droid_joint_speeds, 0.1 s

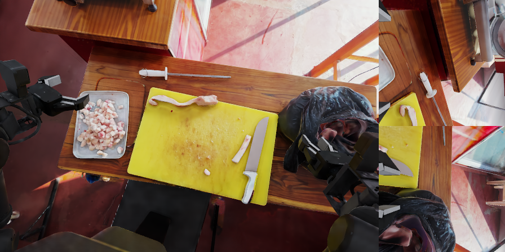R joints 7 -30 -28 -140 -17 89 30, 401 -392 215, 68 13 -72, 18 -98 0, 46. L joints 26 18 31 -150 15 69 -30, 351 333 199, 77 -21 -60, -25 -97 2, 107. Camera 240 -70 734, 18 6 -98, 31 -95 0

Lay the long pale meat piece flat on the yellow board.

[-0.77, -1.02, 0.39, 1.49, -2.26, 0.00, -1.89, 0.57, 0.00, 0.00, 0.00, 0.00, 0.00, 0.00, 0.00, 0.00]
